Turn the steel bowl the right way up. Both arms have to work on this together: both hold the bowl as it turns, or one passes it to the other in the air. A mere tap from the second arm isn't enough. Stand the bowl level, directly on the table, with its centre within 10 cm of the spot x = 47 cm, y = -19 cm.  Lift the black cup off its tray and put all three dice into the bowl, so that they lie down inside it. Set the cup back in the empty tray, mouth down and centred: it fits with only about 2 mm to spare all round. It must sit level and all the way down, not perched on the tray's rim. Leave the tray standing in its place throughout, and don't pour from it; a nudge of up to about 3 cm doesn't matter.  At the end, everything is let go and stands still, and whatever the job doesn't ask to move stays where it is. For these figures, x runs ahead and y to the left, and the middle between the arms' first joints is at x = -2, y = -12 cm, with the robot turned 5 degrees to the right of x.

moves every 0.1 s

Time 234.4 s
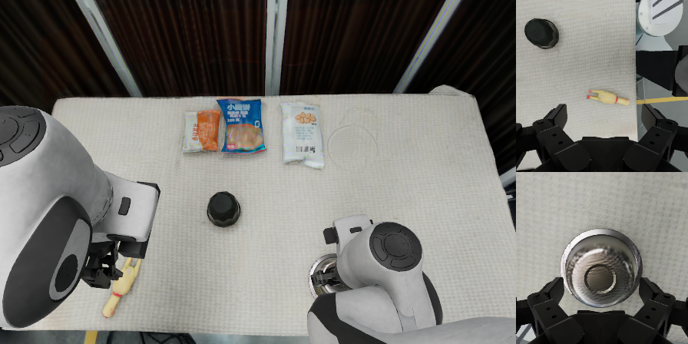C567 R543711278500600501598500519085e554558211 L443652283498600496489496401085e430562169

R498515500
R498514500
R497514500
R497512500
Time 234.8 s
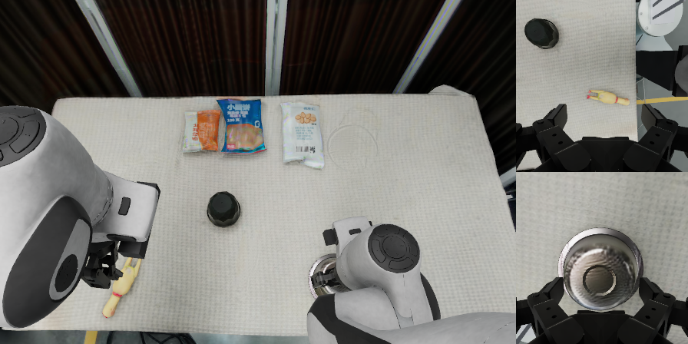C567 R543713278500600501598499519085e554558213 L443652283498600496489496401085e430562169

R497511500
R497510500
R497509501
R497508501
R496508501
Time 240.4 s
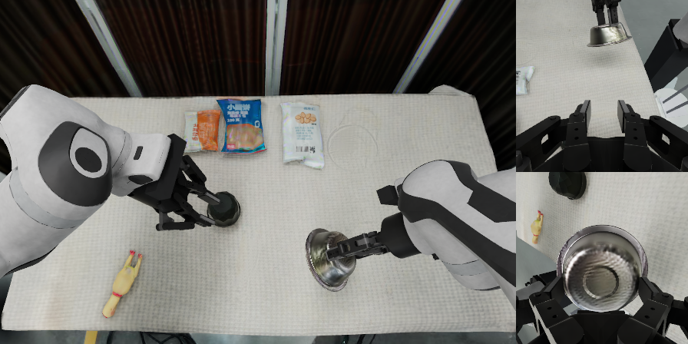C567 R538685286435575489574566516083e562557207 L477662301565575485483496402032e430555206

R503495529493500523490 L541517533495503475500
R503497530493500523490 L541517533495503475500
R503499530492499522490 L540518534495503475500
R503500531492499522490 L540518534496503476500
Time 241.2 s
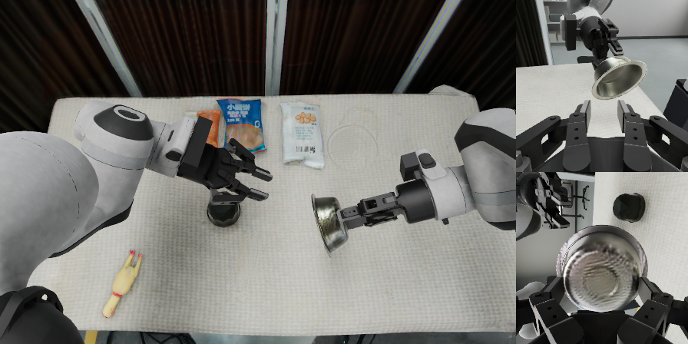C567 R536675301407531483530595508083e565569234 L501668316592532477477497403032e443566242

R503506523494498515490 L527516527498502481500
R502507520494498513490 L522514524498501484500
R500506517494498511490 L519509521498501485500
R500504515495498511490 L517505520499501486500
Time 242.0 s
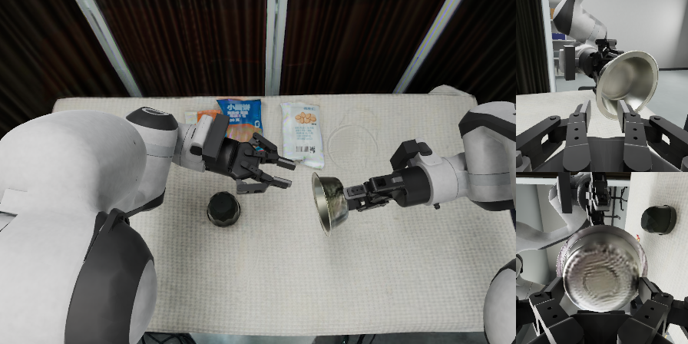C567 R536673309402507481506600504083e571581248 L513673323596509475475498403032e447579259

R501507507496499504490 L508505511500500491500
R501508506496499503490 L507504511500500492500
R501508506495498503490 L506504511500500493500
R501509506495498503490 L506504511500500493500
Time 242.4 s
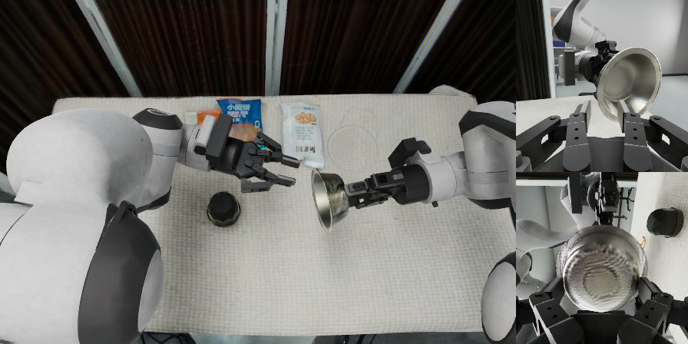C567 R536672311402502481501600504083e572583249 L515674325596505474474499403032e448582262

R501509505495499502490 L504503509500500494500
R501511504495499501490 L503503508500499495500
R501511502495499500490 L501503506500499496500
R501510502496499499490 L500502506500499497500
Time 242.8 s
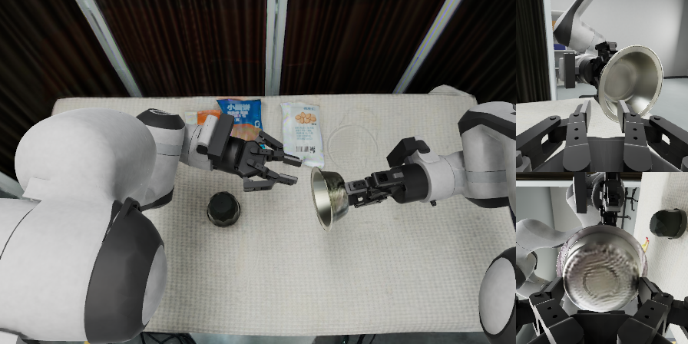C567 R536672311402500481499600503083e572585251 L516674326597503474474499403032e448583263

R501510502496499499490 L500501505500499497500
R501509501496499499490 L500501505500499497500
R501507501497499499490 L500501504
R501504500 L500502503
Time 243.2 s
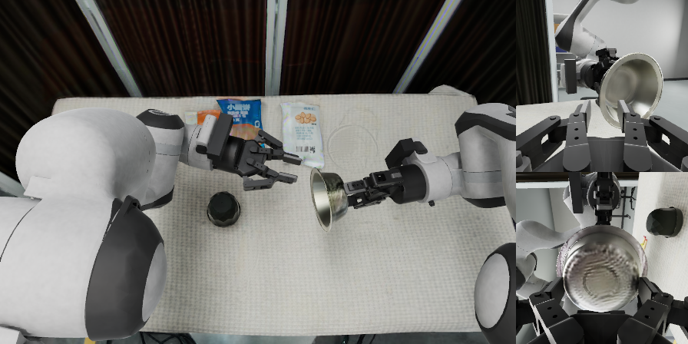C567 R536674312402499480499600501083e572586252 L515674327597501475475499403032e448584264

L501502502
hold
R500498499
R500498498
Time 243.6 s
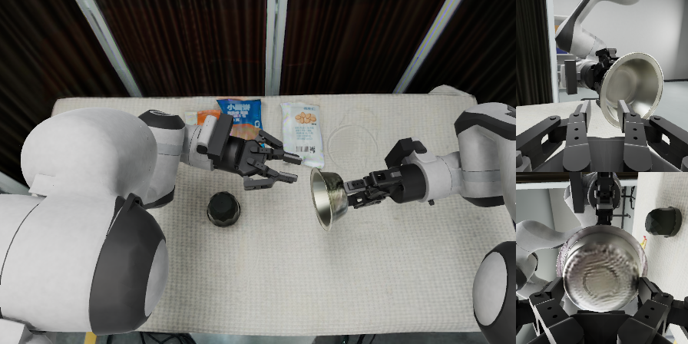C567 R536674312402499480499600500083e573587252 L516675327597500475475500403032e448585265

R500499498
R500499498
R500499498
R500499498
R500499498
R500499498
R500499498
R500499498
R500499498
R500499498
R500499498
hold
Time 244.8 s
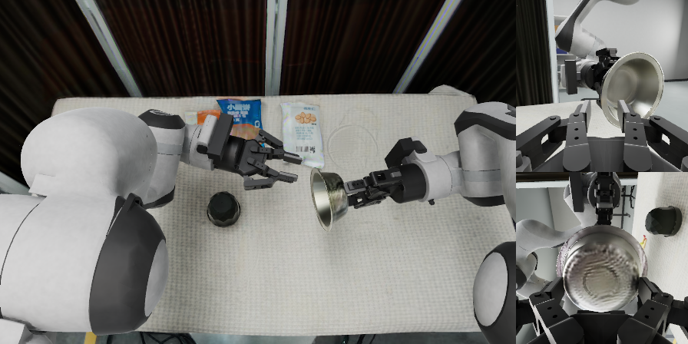C567 R536674312402500479500600500083e573587252 L516675327597500475475500403032e448585265

hold
hold
hold
hold
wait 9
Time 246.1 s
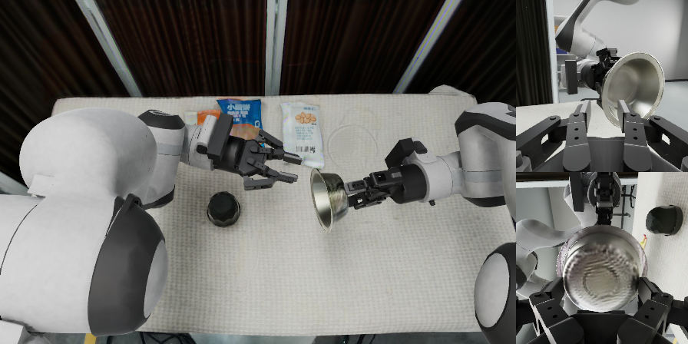C567 R536674312402500479500600500083e573586252 L516674327597500475475500403032e448585264

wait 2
L501501500
L502501500
L506501499
L510501498
L515501497
L519500496
L523500496
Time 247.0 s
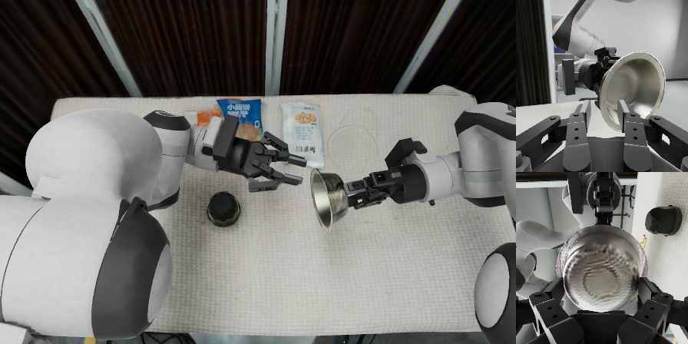C567 R536674312402500480500600500083e573586252 L519674326597501474474500403032e449585264

L524499496
L520499497
L517499498
L514500499
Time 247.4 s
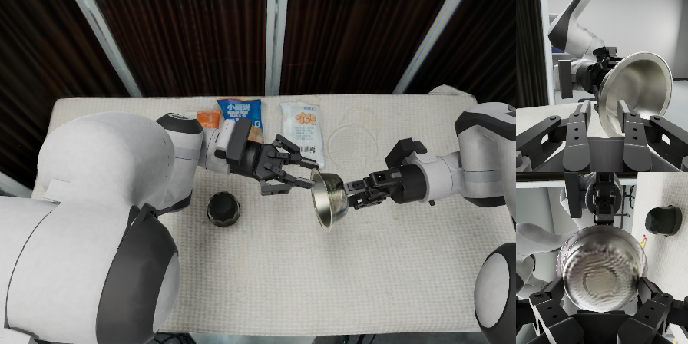C567 R536674312402500480500600500083e573586252 L525674324596501474474500404032e451584263

L512500500
L510500500
L511499500
L511499500
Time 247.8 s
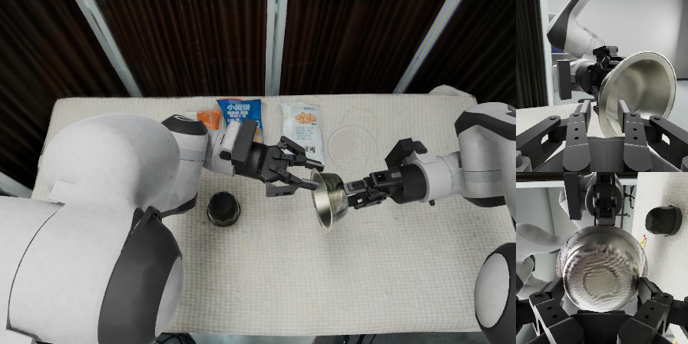C567 R536674312402500480500600500083e573586252 L527675323596501474474499404032e452584263

L511499500
L509499500
L508499501
L506499502
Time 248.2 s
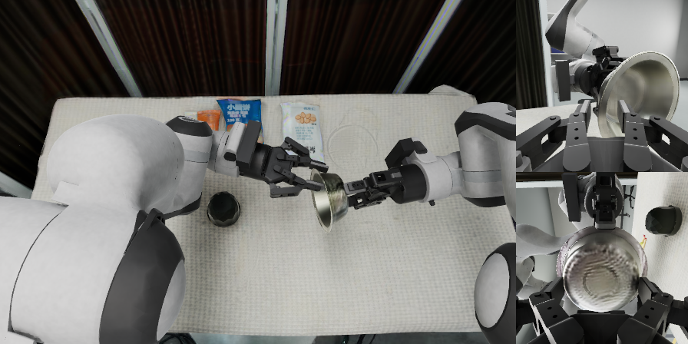C567 R536674312402500480500600500083e573586252 L529675323596501474474500404032e452584262

L504499502
L504499502
L503499502
L503499502500499499468
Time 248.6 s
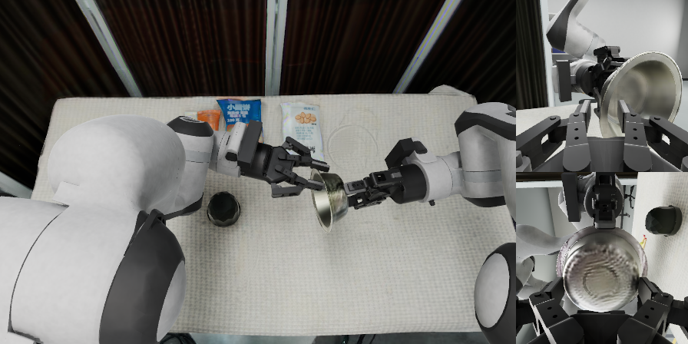C567 R536674312402500480500600500083e573586252 L530674323597501474474500403031e452584262

L502500501500500499468
L500500501500500499470
L499500501500500500484
L498500500500500500491
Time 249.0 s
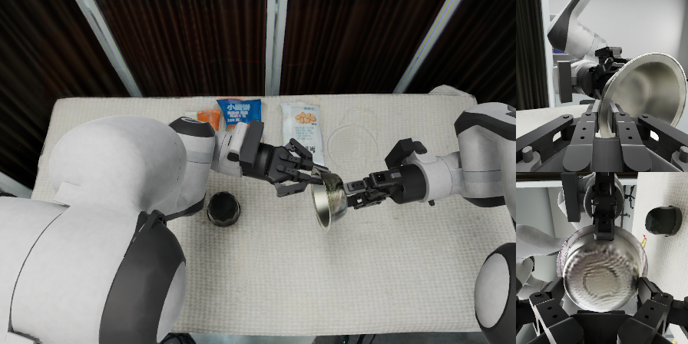C567 R536674312402500480500600501082e572586252 L531674323597500475475499403009e453584262

L498500500500500500491
L498500500500500500491
L498500500
L498500500
L498500500
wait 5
R501500500499500500514
hold
hold
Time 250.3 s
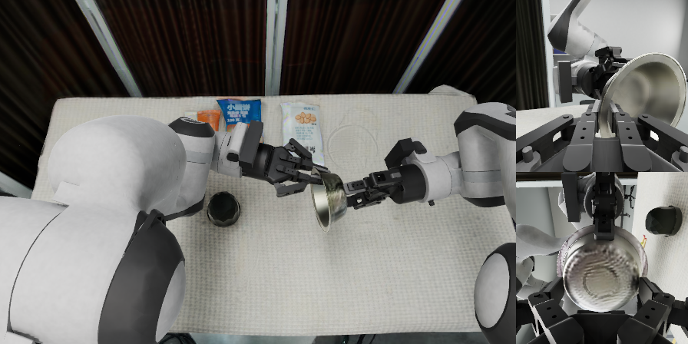C567 R536674312402500480500600501084e573586252 L530674323597500475475499403009e452584262

hold
hold
L503500497
L505500496
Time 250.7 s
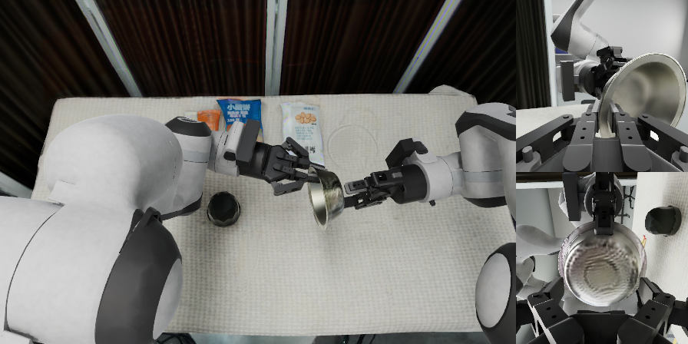C567 R536674312402500480500600500085e573586252 L529674324597500476476499403009e452584263

L504500497
L504500497
L502500499
hold
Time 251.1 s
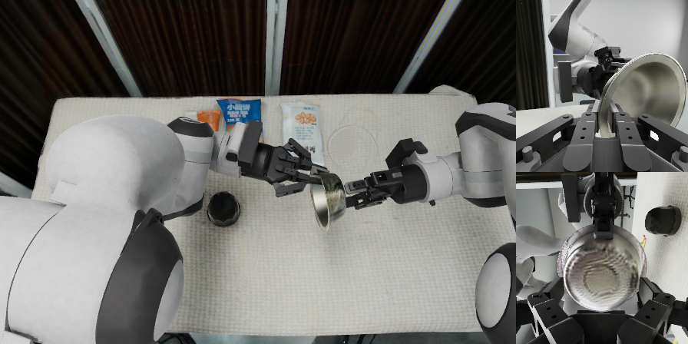C567 R536674312402500480500600500085e573586252 L530674323597500475475499403009e452584263

R503500501
R507500502
R520500505
R532500507
R544501508500500494460
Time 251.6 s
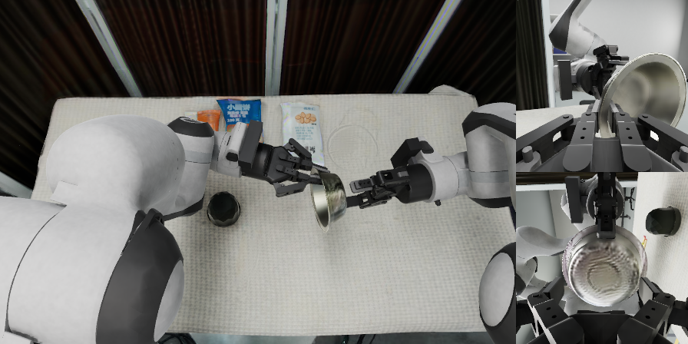C567 R540673312402500481500600500085e574586251 L530674323597500475475499403009e452584262

R553504507500501487460
R542506504500500488460
R534506501501500483466 L500502500500501501491
R528506498501501478480 L500502500500501502491
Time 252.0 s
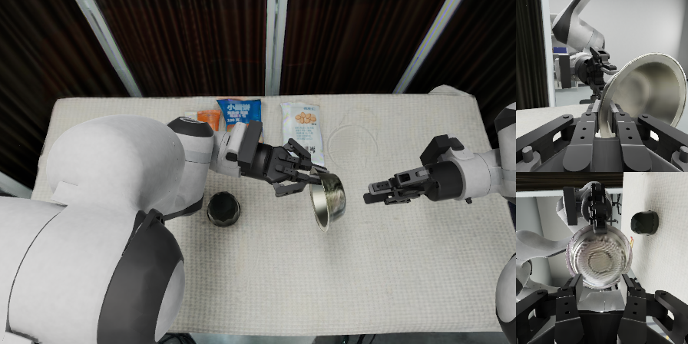C567 R553674313402510484511599499040e577585249 L530675323597501475475499403009e452584262

R524505496501501473492 L500505501499500506491
R523502493501503471500 L499508502498500510491
R520500489501503470500 L499512502496500516491
R519500486501504470500 L498514502495500519491
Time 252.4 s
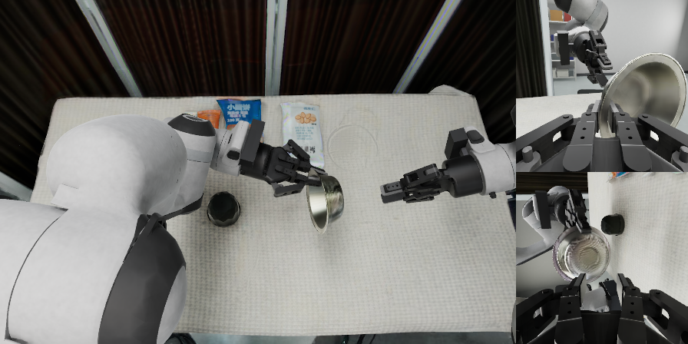C567 R561675314408536488537593497036e574577243 L529678323596510474474496404009e453582261

R519501484501504471500 L497516502494499522491
R519502484501504471500 L496517501494499524491
R520502484501504471500 L495519500493499525491
R521502485501504471500 L495520499493499526491
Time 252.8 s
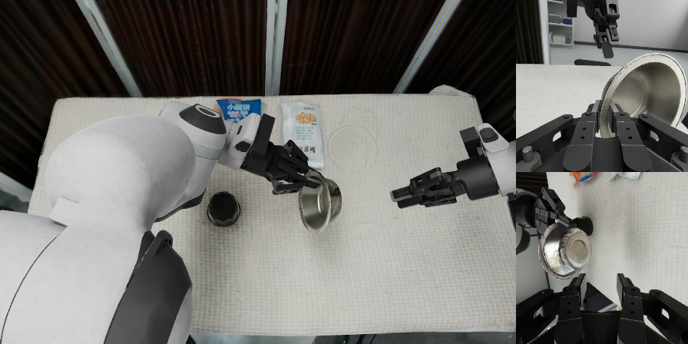C567 R567676311421561492561579495036e569568232 L528683324590533472476485404009e455579257

R521501486501504471500 L495520499493498526491
R522500486502504472500 L495521500493498526491
R522500487502504472500 L496521500493498525491
R522500487502504472500 L496521501493498525491
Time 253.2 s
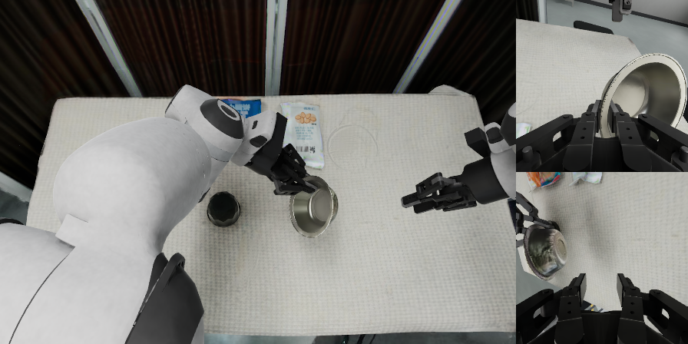C567 R574677308440580495580559491036e566562221 L526689323579554470482474405009e459577253

R522499487502504472500 L496521503494499525491
R522499488502504472500 L496522505494499526491
R522498488502504472500 L497522506494499526491
R522497489503504472500 L497523507494498526491
